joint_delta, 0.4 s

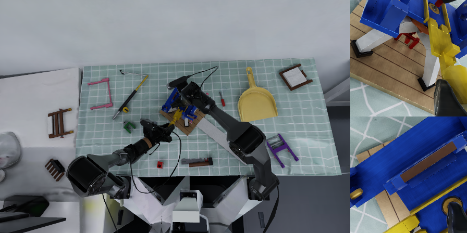R joints 42 117 -101 -5 61 18, 366 8 126, 22 12 -97, 45 -89 -1, 7. L joints -35 88 -14 13 -44 -41, 252 76 110, 62 -64 -45, -42 -76 51, 21. Camera 0 -11 1062, 30 6 -95, 1 -100 -6

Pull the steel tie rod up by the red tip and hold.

R500500500500500500493 L503525468504503494479
